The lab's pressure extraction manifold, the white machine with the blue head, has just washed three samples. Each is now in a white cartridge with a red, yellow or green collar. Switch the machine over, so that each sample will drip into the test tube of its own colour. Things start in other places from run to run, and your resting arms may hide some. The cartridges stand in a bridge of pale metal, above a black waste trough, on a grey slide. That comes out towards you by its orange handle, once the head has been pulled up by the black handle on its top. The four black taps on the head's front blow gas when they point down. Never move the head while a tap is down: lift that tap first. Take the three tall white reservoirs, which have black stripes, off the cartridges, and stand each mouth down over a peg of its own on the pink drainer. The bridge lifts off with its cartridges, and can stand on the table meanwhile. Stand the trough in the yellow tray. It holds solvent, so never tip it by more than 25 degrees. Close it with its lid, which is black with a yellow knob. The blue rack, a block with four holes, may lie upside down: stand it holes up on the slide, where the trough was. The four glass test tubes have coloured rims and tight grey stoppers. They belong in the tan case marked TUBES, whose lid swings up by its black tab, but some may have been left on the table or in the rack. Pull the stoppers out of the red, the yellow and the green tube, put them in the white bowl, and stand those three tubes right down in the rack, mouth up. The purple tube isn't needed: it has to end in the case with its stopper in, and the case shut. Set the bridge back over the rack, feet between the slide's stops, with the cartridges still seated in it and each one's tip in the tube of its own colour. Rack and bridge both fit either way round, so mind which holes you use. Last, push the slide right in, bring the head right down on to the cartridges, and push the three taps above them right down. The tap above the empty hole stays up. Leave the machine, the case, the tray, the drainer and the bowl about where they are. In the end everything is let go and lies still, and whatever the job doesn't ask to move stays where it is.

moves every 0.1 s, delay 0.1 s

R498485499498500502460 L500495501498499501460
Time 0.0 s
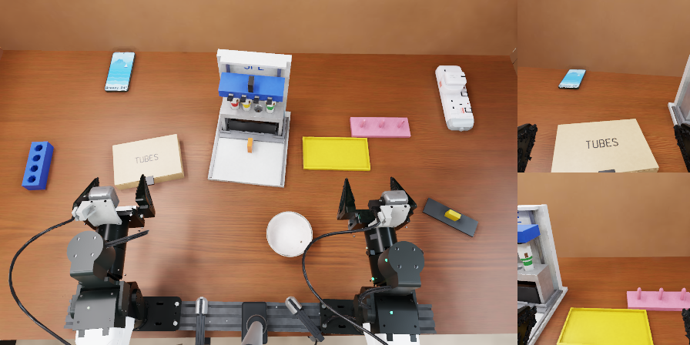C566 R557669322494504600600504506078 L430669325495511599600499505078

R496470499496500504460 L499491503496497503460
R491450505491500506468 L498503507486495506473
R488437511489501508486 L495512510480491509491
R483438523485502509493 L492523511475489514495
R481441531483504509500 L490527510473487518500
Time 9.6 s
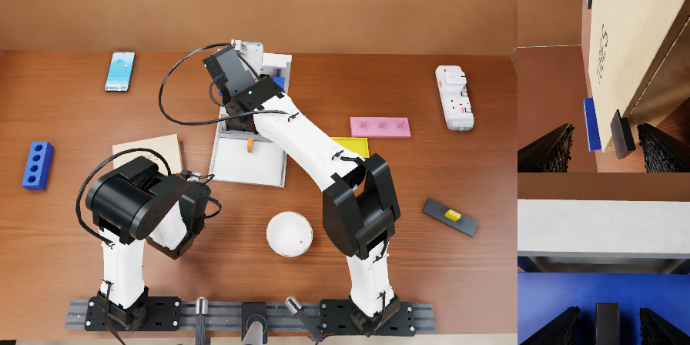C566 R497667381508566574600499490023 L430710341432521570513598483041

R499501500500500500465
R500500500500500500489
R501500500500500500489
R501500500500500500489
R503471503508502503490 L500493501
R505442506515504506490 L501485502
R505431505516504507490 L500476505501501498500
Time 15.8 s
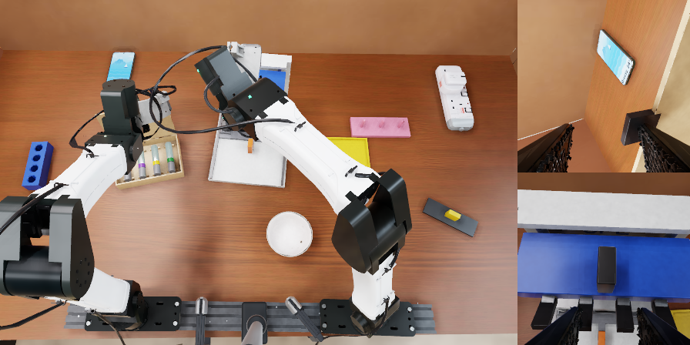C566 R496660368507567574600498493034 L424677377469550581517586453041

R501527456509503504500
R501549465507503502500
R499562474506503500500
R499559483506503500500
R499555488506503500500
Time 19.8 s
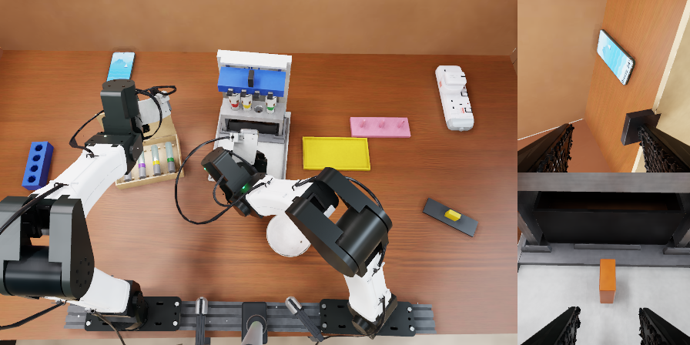C566 R494704360508558581600501490034 L424677377469550581517586453041

R499510523
R497510522
R496506521500497501500
R495503521501497501500
R498505509500498500500
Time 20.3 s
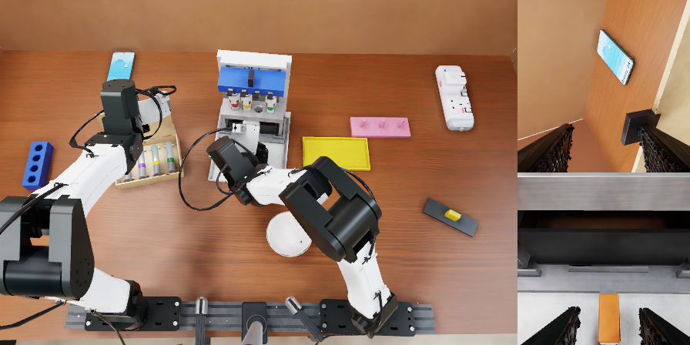C566 R495709366508558581600500491034 L424677377469550581517586453041

R501510498499500498500
R501508496
R503507498
R502506498
R502506498
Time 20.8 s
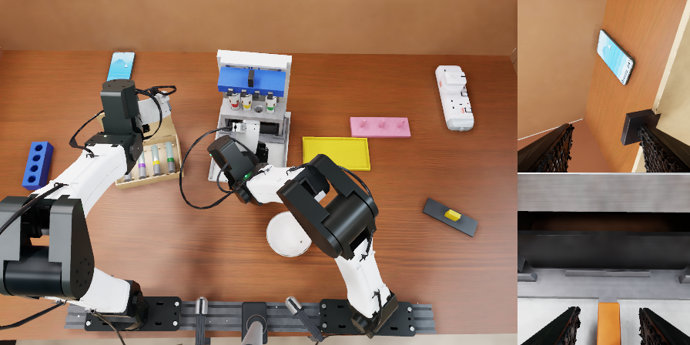C566 R496710367509558581600499490034 L424677377469550581517586453041

R502506498
R502506498
R502506498
R502506498
R501506498
R501504499
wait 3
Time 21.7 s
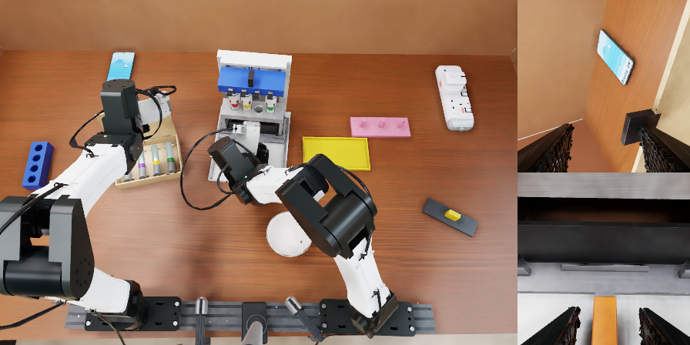C566 R496711366509559580599498490034 L424677377469550581517586453041

R500500499500500500465
R500500500500500500465
R501500500500500500489
R502500500500500500489
R502500500499500500489
R500490491501500501490
R497480482502500503490
R497482469
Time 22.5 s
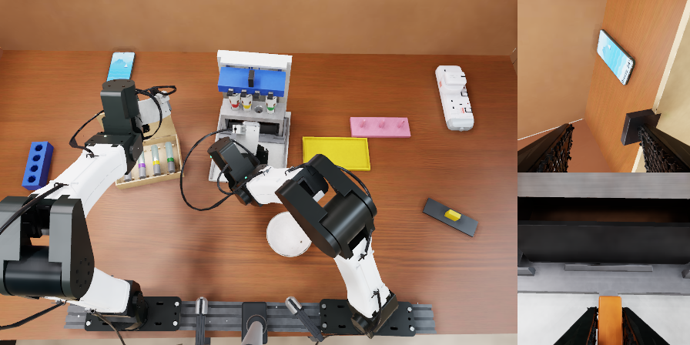C566 R495711363508559580600499491012 L424677377469550581517586453041

R497483462
R496484460
R496485460501501502490
R496485460
R495485461502501503490
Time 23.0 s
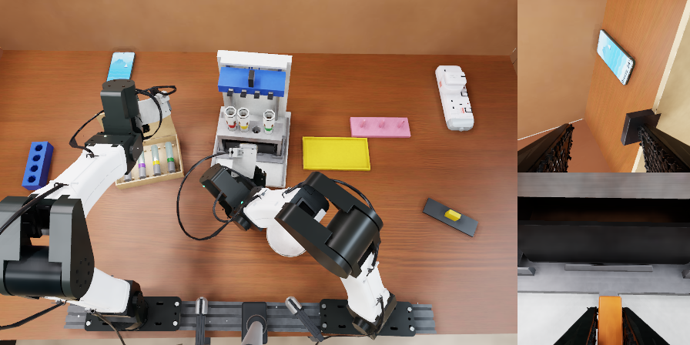C566 R494711346508559580600499491012 L424677377469550581517586453041

R496485466502500503490
R496486472502500503490
R497486480502500503490
R498486485501500503490
R498488490
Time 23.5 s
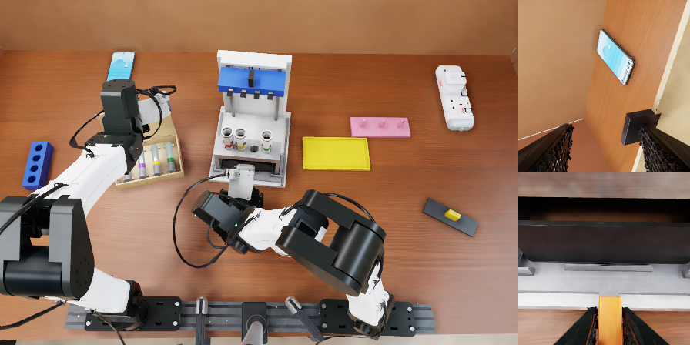C566 R493711337508559580600499491012 L424677377469550581517586453041

R497489492500499503490
R496490493
R496491492499498502490
R495491492499497502490
R493490492498497503490
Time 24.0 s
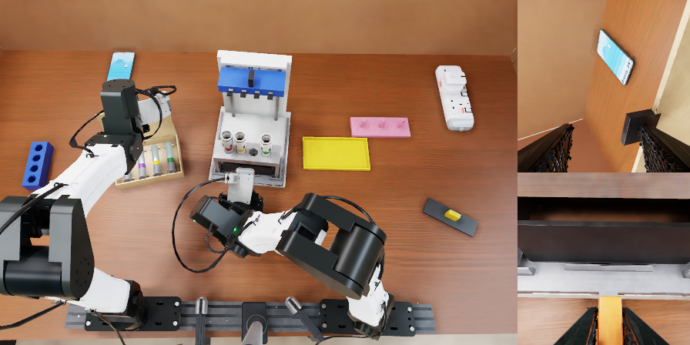C566 R492711335508559580600499491012 L424677377469550581517586453041

R495499492497497501490
R495507492497497500490
R495506493497497500490
R496507492496497499490
R498504495498498499490
R499501498499499500490
R499502498
R499502498
R499502498
R499502498
R499502498
R499502498
R499502498
R499502498
R499502498
R499502498
R500502498
R499501498
R499502498 L502489493
R499502498 L504477485501500500500
R500501498 L516478480499505498500
R499501498 L527478479498510495500
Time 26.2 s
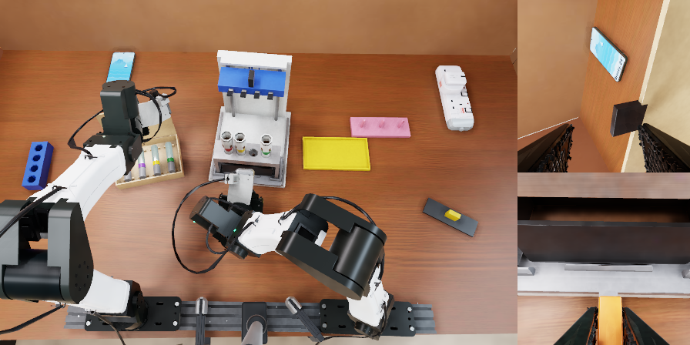C566 R492711335508559580600499491012 L424674373469554579516584449041

R499501498 L540490493490518493500
R499501498 L551498509483524492500
R499501498 L557496516482527488500
R499501498 L561498513481529485500
R499501498 L562500501479528482500
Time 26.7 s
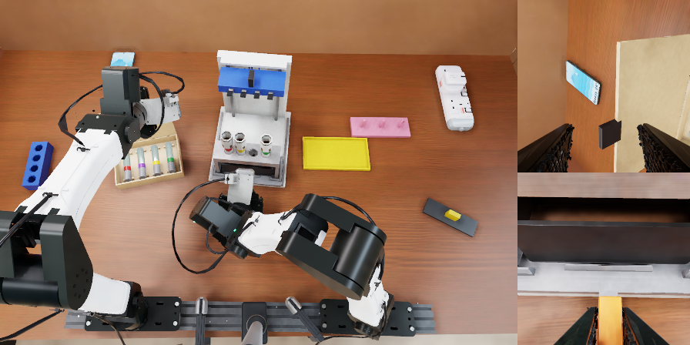C566 R492711335508559580600499491012 L437675371492575565510566425041

R500501498 L563497496479528480500
R499501498 L564491489479526478500
R500501498 L564487484479525476500
R499501498 L564482479479523474500
R500501498 L562478476479521473500
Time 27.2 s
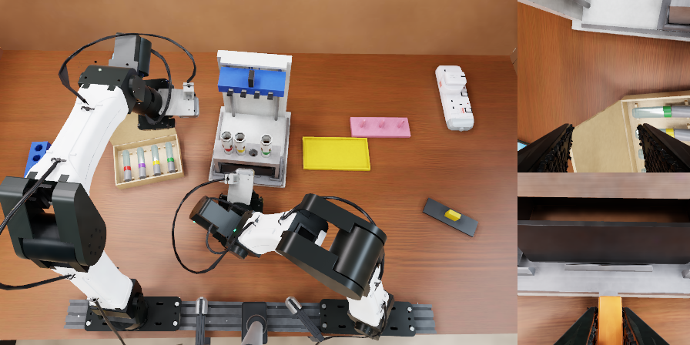C566 R492711335508559580600499491012 L456673363526592530498531405041

R499501498 L558474475481518473500
R500501498 L554473476482515473500
R500501498 L550481480485510476500
R499501498 L548489484487507479500
R500501498 L539494484493505485500
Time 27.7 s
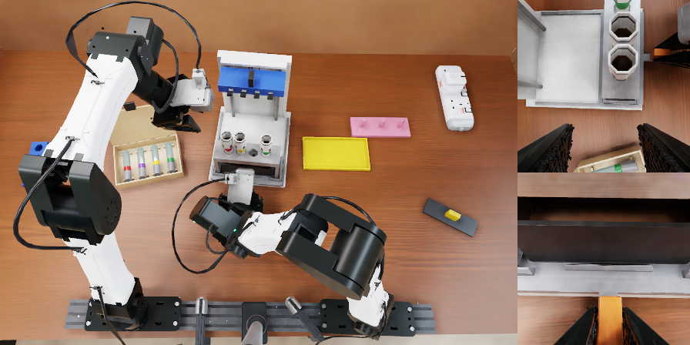C566 R492711335508559580600499491012 L472666354552585501489507401041

R499501498 L531493484497503489500
R500501498 L517506488496501495500
R500501498 L508514492494500500500
R500501498 L505509494496500500500
R500501498 L505506495497500500500
